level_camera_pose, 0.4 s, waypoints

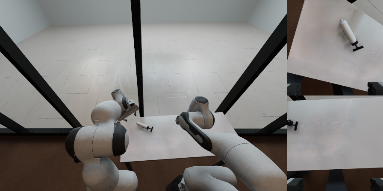R 313 771 429, 0 100 0, 100 0 2, 78. L -129 848 548, 31 93 -20, 84 -17 51, 78. Camera 1153, -1 72 69, 100 2 0
R578693357500600500600500502078 L468712387531593480584483551078

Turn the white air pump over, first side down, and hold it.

L477744406550582473560490580078
